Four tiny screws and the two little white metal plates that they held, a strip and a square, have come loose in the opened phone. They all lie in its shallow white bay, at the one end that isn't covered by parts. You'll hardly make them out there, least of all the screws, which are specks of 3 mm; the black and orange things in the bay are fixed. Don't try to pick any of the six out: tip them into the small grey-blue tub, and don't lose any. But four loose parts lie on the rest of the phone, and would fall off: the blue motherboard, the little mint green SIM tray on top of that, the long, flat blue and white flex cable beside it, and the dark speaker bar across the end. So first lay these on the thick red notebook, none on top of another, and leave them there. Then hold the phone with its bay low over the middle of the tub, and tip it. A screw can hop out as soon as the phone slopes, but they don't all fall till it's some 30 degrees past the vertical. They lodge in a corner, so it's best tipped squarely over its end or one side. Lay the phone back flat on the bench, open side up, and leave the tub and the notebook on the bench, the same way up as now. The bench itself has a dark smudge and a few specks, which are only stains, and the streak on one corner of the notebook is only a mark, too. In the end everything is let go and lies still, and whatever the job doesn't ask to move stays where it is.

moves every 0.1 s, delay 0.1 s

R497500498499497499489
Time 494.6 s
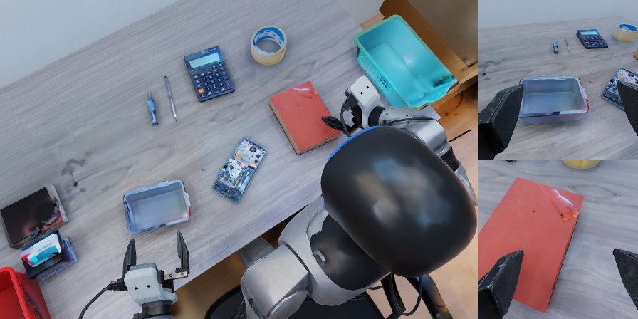C573 R557682341445563555571501570083e605660282 L460660263486524596599494516082e506670216

R494500496499493499489
R485501491497484497483
R479501487496477495488
R472501483495470493482
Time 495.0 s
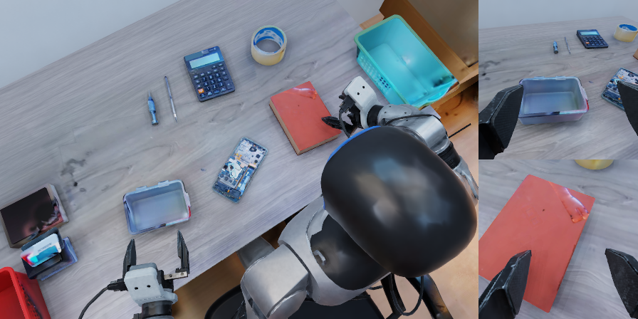C573 R554682340441565547562499578065e606658285 L460660263486524596599494516082e506670216

R469503479494466492488
R467503477494464491483
R468504477495463490488
R469504477497463489482
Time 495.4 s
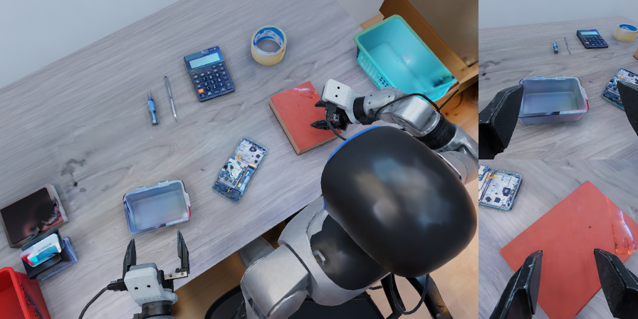C573 R542681334433572517524499597044e605651300 L460660263486524596599494516082e506670216

R472505477498464488488
R473506477499464488493
R474507478500464487500
R474507480502464487500
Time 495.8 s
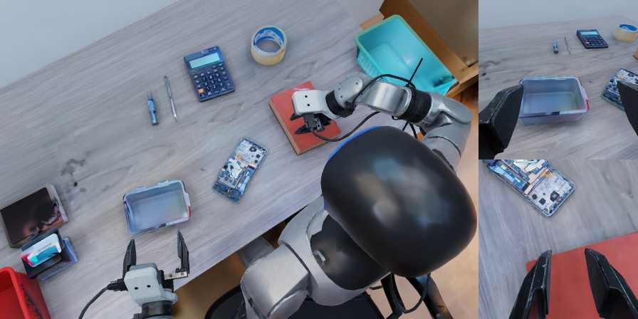C573 R529681326441580487478499597029e596644316 L460660263486524596599494516082e506670216

R474507481504464488500
R475506482505464489500
R474505484507464490500
R473504485508464491500
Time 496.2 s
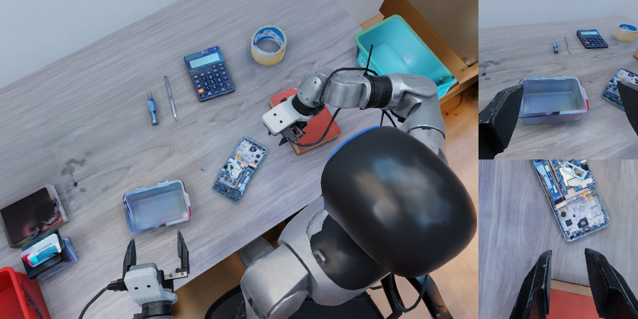C573 R518682317462587468436500577029e579641325 L460660263486524596599494516082e506670216

R471502487510464493500
R471502488511464494500
R469501490511464496500
R469501492512465497500
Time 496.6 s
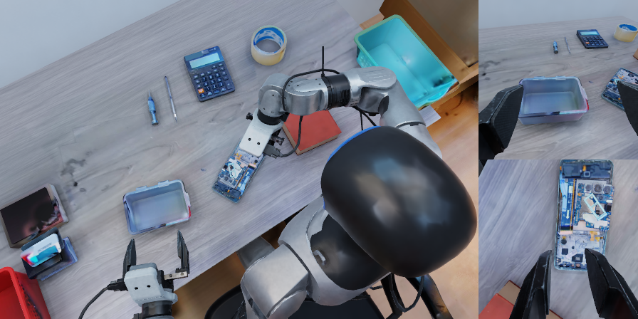C573 R508683310486592465408501540029e561637327 L460660263486524596599494516082e506670216

R468501490512465499500e450482485
R471502493511469500500e457482483
R476504495509473500500
R483505496505482501500
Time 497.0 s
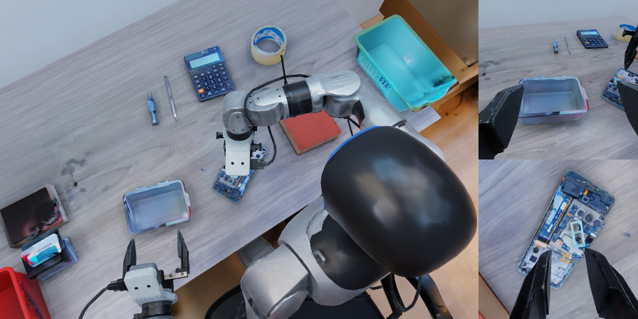C573 R498685305501597474400501499029e545634322 L460660263486524596599494516082e506670216

R488502503504489501500
R492498505503495502500
R493495504502498502500e495491498
R495494504e498491500
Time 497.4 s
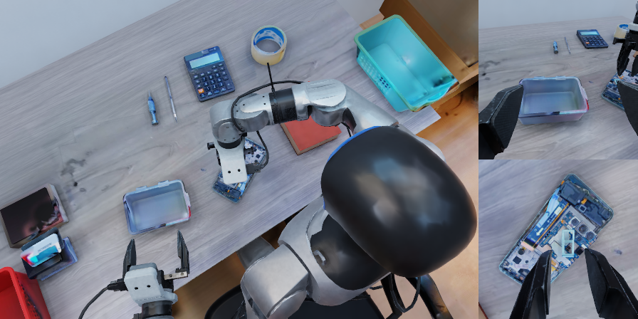C573 R496688304505597477401501485029e539634318 L460660263486524596599494516082e506670216

R495494503
R495494502
R495493502
R495493502
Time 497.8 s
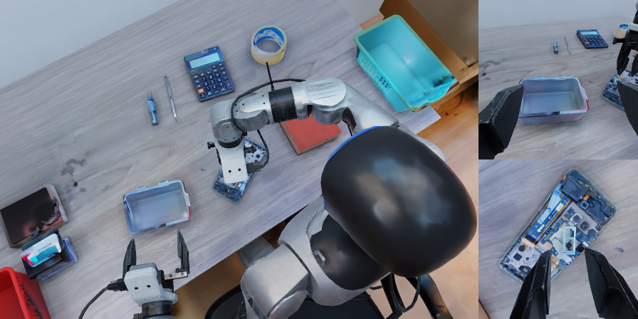C573 R496688305505597478401502484029e539633319 L460660263486524596599494516082e506670216

R495493502
R494493501
R494494501
R494494502
R494493502
R494493501
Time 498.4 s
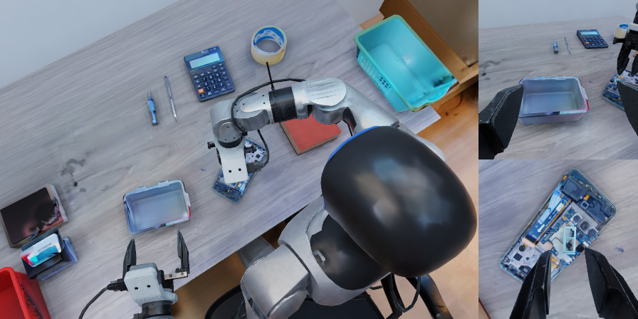C573 R496688305505597478401502484029e539633319 L460660263486524596599494516082e506670216

R494493501
R495493501
R494498500
R494503499
R494510499
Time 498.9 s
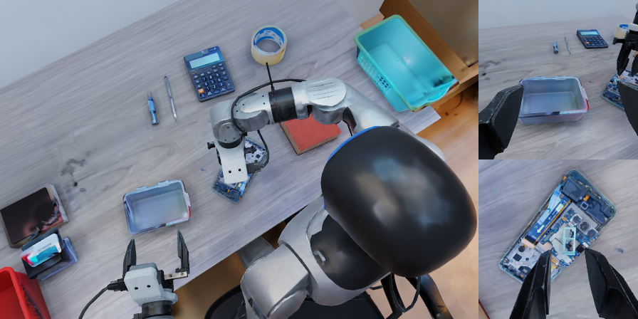C573 R496689304505597478401502483029e539633318 L460660263486524596599494516082e506670216

R495515500
R495512501
R494508503
R494503504
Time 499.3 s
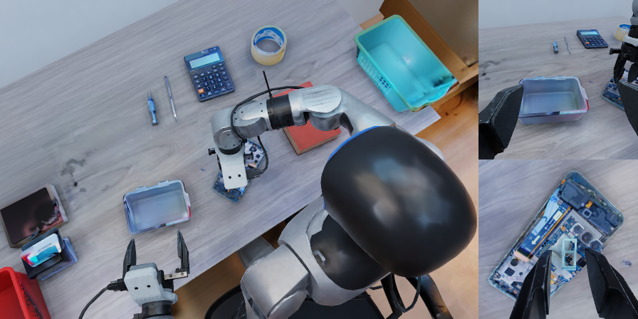C573 R496694303505597477401502484029e538636317 L460660263486524596599494516082e506670216

R495501503e496495498
R495500504e496493499
R496500503
R496501502
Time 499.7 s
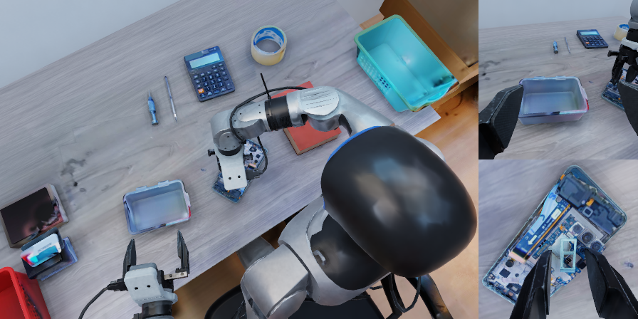C573 R495696303505597478402501483029e537636316 L460660263486524596599494516082e506670216

R496502502
R496503502
R496504502
R496504502501502501472
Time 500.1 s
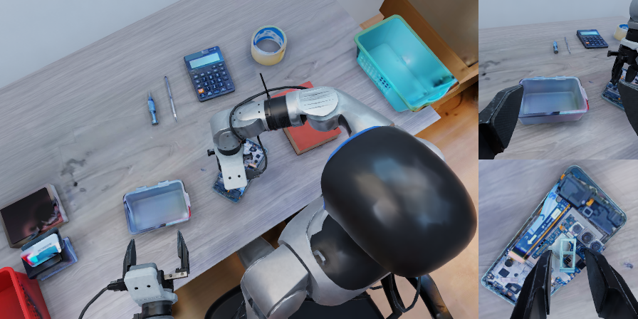C573 R495696303505597478402501482028e537636316 L460660263486524596599494516082e506670216

R496503502501502501472
R499502502501502500485
R500502503501502500488
R500502503501502500488
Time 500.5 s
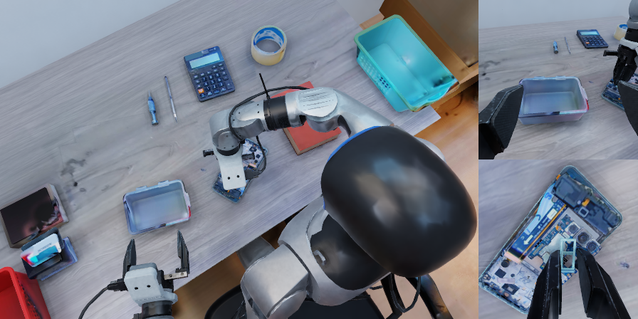C573 R494696303504597477402500482013e537636316 L460660263486524596599494516082e506670216

R499502503501502500488
R500494503
R500485503
R504472506
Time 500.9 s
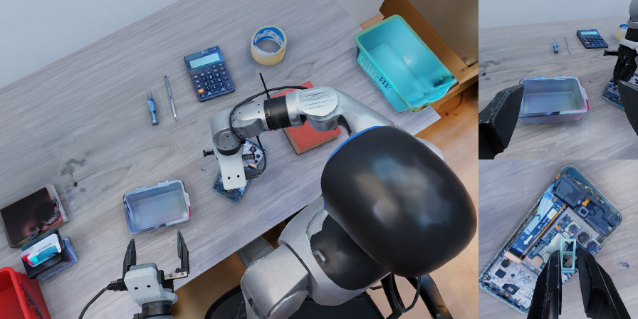C573 R494696303503597477402499482013e537636316 L460660263486524596599494516082e506670216

R505461508
R502469504
R498482498
R494490498
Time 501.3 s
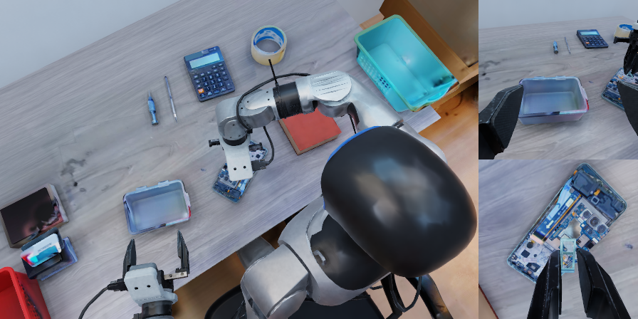C573 R498688306506598479401502483013e541630321 L460660263486524596599494516082e506670216

R493491500
R493491501
R493491501
R493491501
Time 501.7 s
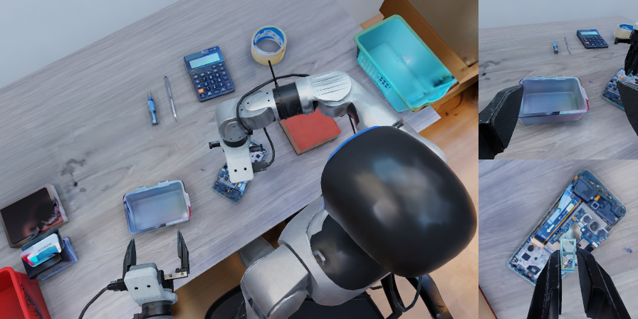C573 R499688305506597479401502483013e541630321 L460660263486524596599494516082e506670216

R492492502501502503490
R492492502501502503490
R492491502
R493491502
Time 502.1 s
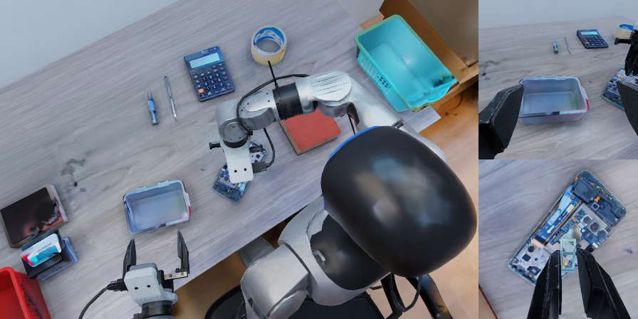C573 R499688305506598479401503483013e541630321 L460660263486524596599494516082e506670216

R493491502
R493492502
R492492502
R492492503
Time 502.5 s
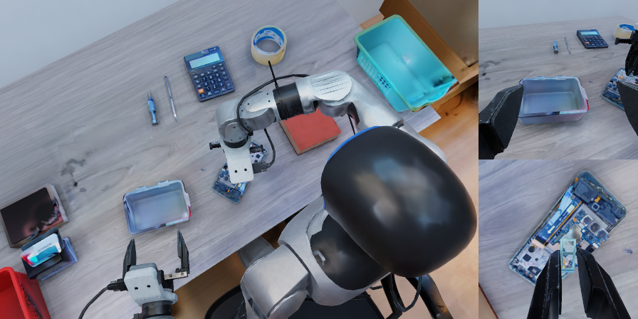C573 R499688305506598479401502483013e541630321 L460660263486524596599494516082e506670216

R495490506500504502490
R498488508500507502490
R508484516500518503490
R515483520500525503490
R524483528500534503490
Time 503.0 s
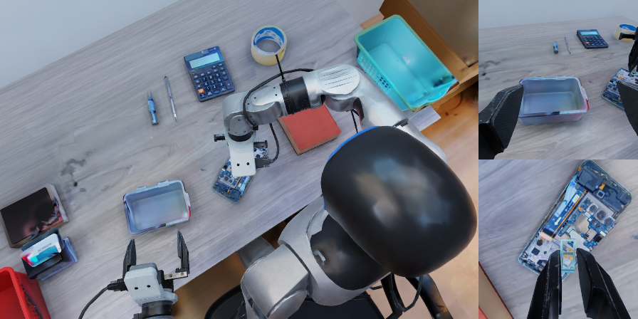C573 R502686309503598479400502496013e546628324 L460660263486524596599494516082e506670216

R528485529500537502490
R531487533501540502490
R530489533501540502490
R530492535501541503490
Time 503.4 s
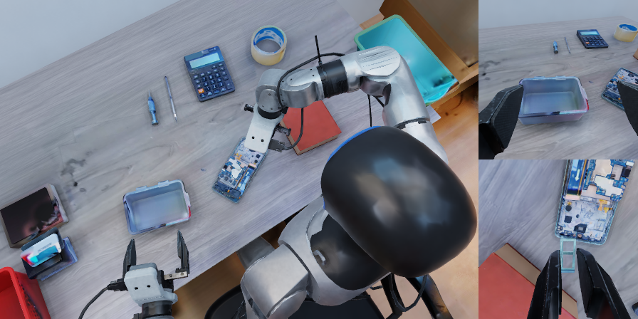C573 R513684319496598480406503535013e560625329 L460660263486524596599494516082e506670216

R530493537501541503490
R529497537501540503490
R527500537502539503490
R520503531502530503490
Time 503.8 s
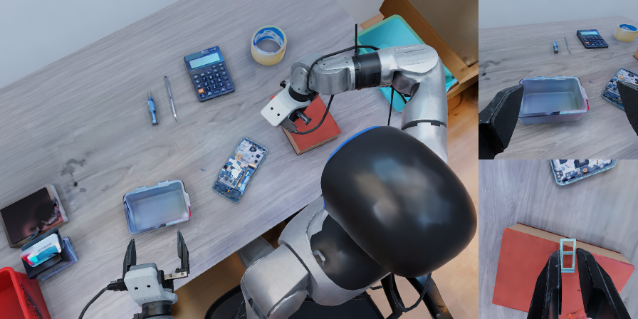C573 R529685332487598485438504579013e576625329 L460660263486524596599494516082e506670216

R512505524502521503490
R504504519503511503490
R501504515503506503490
R497500511503502503490
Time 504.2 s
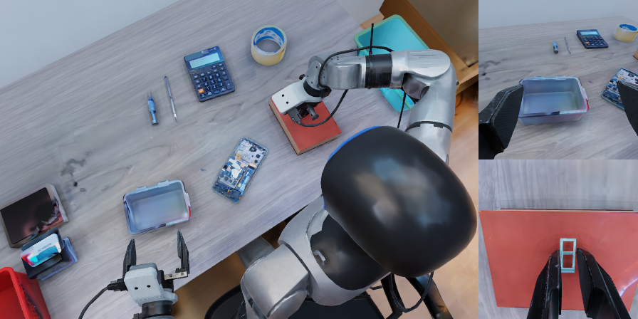C573 R535689338484598488457504590013e581627328 L460660263486524596599494516082e506670216

R496499509502501502490
R497499508502502502490
R497499508503502501490
R497499508503502501490
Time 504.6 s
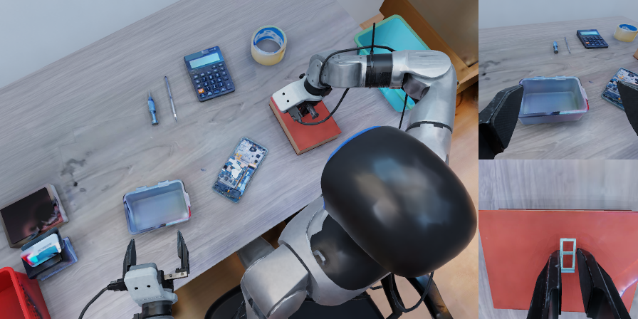C573 R535689338482598487457504590013e581627328 L460660263486524596599494516082e506670216

R497499508503502501490
R497499508503502501490
R497499508503502501490
R497499508503502501490
R497499508503502501490
R497499508504502501490
R497499508504502501490
R498499508503502501490
R497499508503502501490
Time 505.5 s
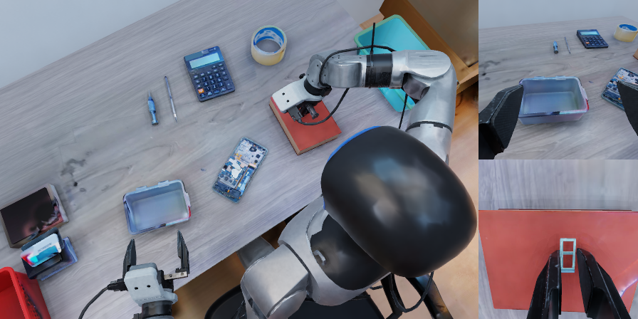C573 R535690338482598487457504590014e581627328 L460660263486524596599494516082e506670216

R497499508503502501490
R498499508503502501514
R498499508503502501511
R497499508504502501508
R498499508504502501500
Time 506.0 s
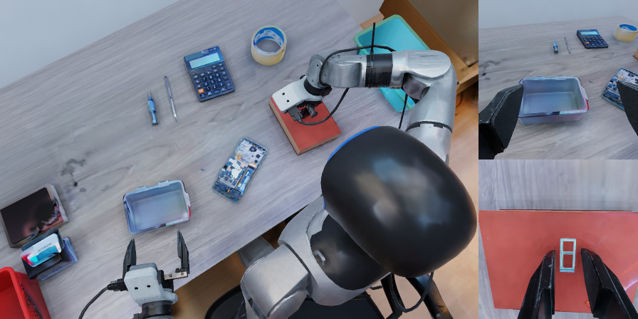C573 R535689338482598487457505590022e581627328 L460660263486524596599494516082e506670216

R498499508504502501500
R497499508503502501500
R498491508503502501500
R498483508503502501500
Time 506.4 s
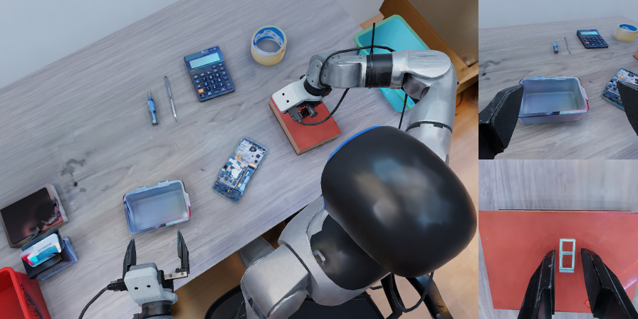C573 R535689338482598488457504590022e581627328 L460660263486524596599494516082e506670216

R488478497503497501509
R474476485502491502509
R458482469501485502513
R450487461501482502509
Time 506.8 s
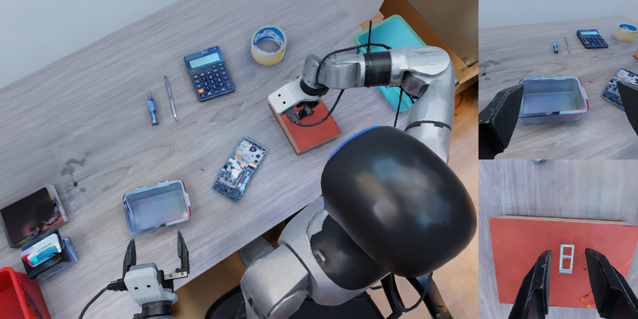C573 R531685335484598488451502587032e577625329 L460660263486524596599494516082e506670216

R446493456501481502513
R447497458502481502509
R448502459502482501513
R448506462502482502509
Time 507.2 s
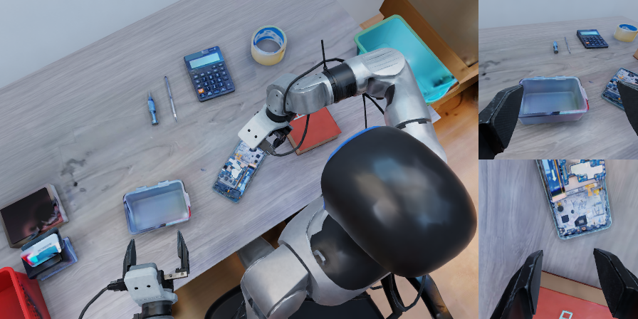C573 R513685316487598482429504570048e560628328 L460660263486524596599494516082e506670216

R453508470503484502513
R459510476503486503509
R471508489503492502505e476508484
R480506495502495502500
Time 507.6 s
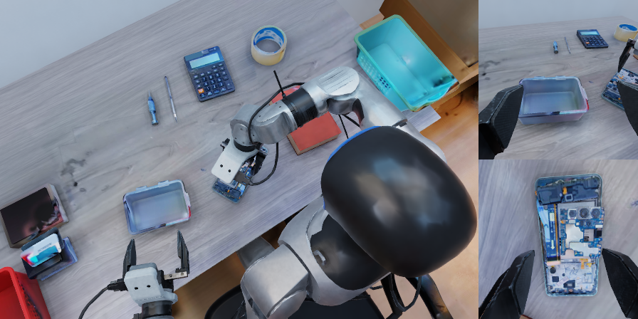C573 R499690303491598480416503554062e544631322 L460660263486524596599494516082e506670216

R487501503502498502500
R491497504502500503500
R494495505502500502500
R494495503
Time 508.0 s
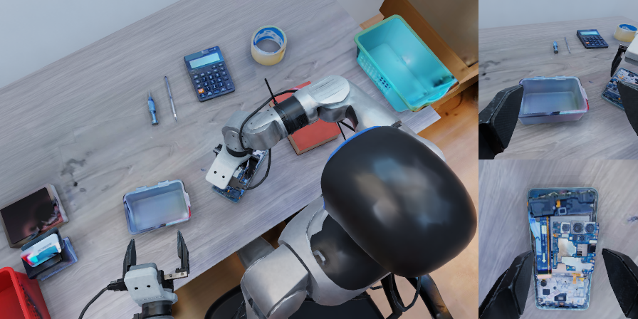C573 R496692302491598480414503551062e541633320 L460660263486524596599494516082e506670216

R494495504
R494494504
R494494504
R494494504
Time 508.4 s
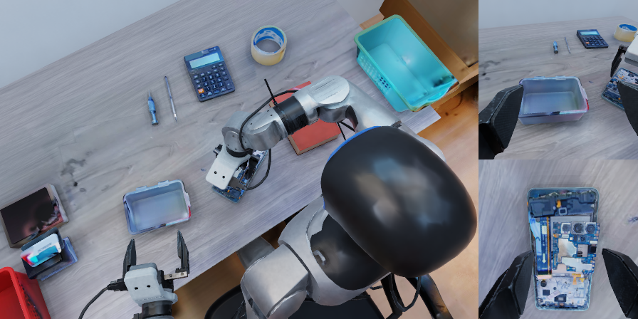C573 R496692302492598480414503551062e541633320 L460660263486524596599494516082e506670216

R494494504
R494494504502501502500
R494494504
R495495503
R495495502
R495495502
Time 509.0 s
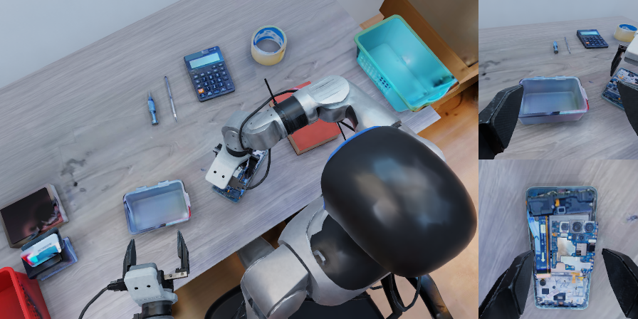C573 R496692302492598481414503551062e541633320 L460660263486524596599494516082e506670216

R494498503
R493501504
R493506505
R494510505
